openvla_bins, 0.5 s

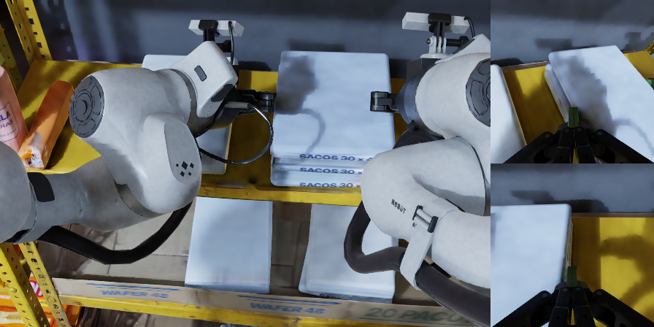R 231 -87 945, -4 -6 100, 100 4 4, 0. L 36 -97 973, 63 -10 77, 78 12 -62, 0. Camera 1078, -1 -67 -74

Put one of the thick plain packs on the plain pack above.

136 123 119 128 128 128 1 118 122 120 129 129 128 1
